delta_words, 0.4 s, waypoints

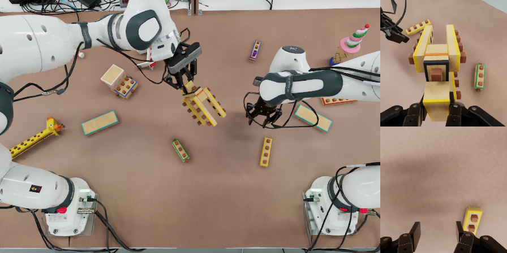R 269 948 365, -13 92 -36, 98 6 -18, 56. L -17 775 444, 34 87 -37, -75 0 -67, 32. Camera 1038, -1 94 35, 100 1 0

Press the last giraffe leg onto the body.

R right 62 down 33 near 54 tipaway 7 cw 6 tipright 5 close 1 L right 0 tipaway 0 close 32
